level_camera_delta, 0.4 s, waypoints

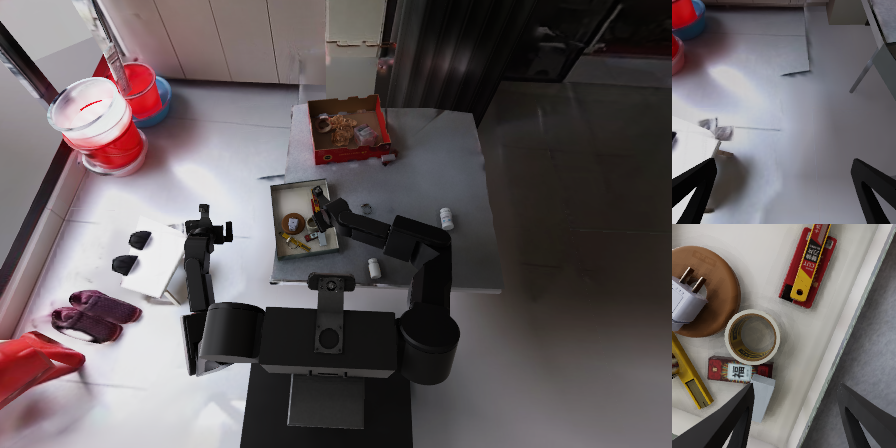R -17 1185 638, -17 94 28, 85 0 52, 59. L -394 1155 609, 0 62 78, 100 3 -2, 99. Camera 1255, 1 88 47, 100 -1 0

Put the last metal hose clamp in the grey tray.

R637516575501525501506 L500500500
